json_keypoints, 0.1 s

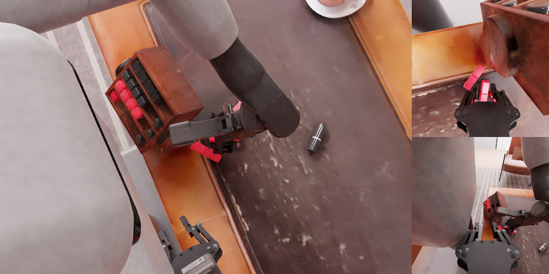R 105 -41 371, -10 90 -42, 99 11 0, 30. L 246 123 52, -31 17 -94, 26 96 9, 30. Camera 141 -73 1124, 9 19 -98, 91 -42 0
{"right": {"points": [117.2, -149.1, 421.9, 80.1, -43.9, 371.2, 130.2, -38.2, 371.4]}, "left": {"points": [282.6, 102.7, 164.8, 252.1, 147.3, 54.7, 239.2, 98.8, 50.2]}}

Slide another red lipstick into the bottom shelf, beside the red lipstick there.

{"right": {"points": [117.3, -149.2, 422.1, 79.8, -44.1, 371.2, 130.4, -38.3, 371.3]}, "left": {"points": [268.2, 66.7, 163.9, 251.6, 120.6, 54.9, 224.7, 77.3, 49.7]}}
